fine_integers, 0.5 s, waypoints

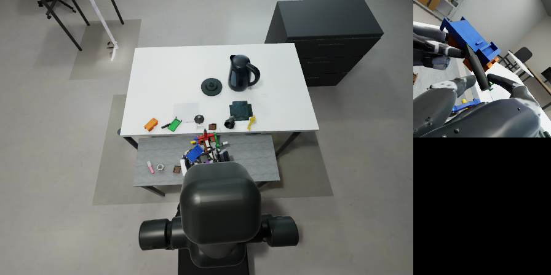R 361 24 157, 46 88 -8, 68 -30 67, 14, tips -2 102 165, -2 141 180, -10 98 117, -31 99 119, -48 100 120. L 358 93 153, 58 -70 42, 67 70 25, 40, tips -7 108 159, -6 171 168, 8 110 110, 33 113 109, 41 114 111. Camera 40 24 1092, 40 1 -92, -2 -100 -2
36075,2366,15673,-13161,-16914,-19533,1378,-215,10246,16477,-212,14095,17954,-964,9769,11696,-3061,9886,11889,-4783,10038,12040,35754,9271,15326,6294,9636,-5391,3979,-693,10839,15857,-637,17149,16756,783,10954,10964,3266,11274,10934,4128,11426,11089

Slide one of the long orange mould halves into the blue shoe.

35839,2750,15681,-13028,-16956,-19461,0,-225,10231,16484,-211,14090,17952,-964,9769,11695,-3061,9886,11889,-4783,10038,12039,35330,10028,15235,6251,9721,-5358,0,-712,10789,15870,-637,17097,16757,783,10954,10963,3266,11274,10934,4128,11426,11089
